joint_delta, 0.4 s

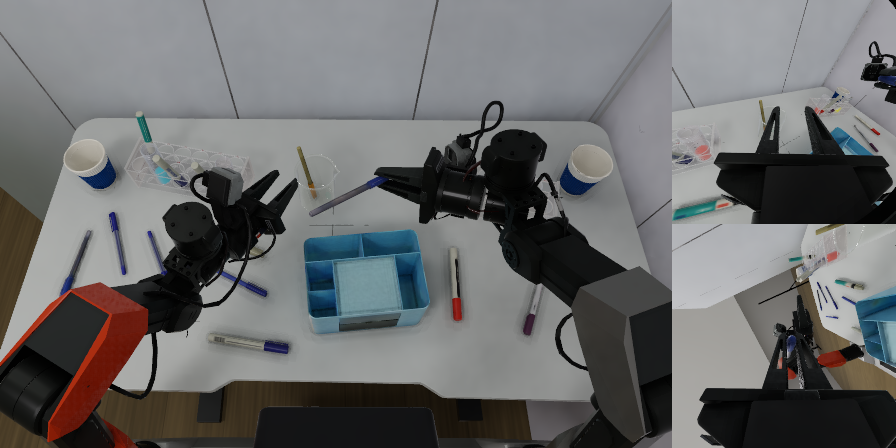R joints 19 107 -69 -20 50 98, 373 -60 269, 34 92 -18, -37 -4 -93, 10. L joints -28 106 -43 -60 -7 -15, 403 88 210, 83 -56 -3, -54 -81 24, 32. Camera 5 -5 853, 45 1 -89, 1 -100 -1

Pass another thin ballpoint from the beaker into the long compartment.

R476475473603495341490 L517590433539530513500
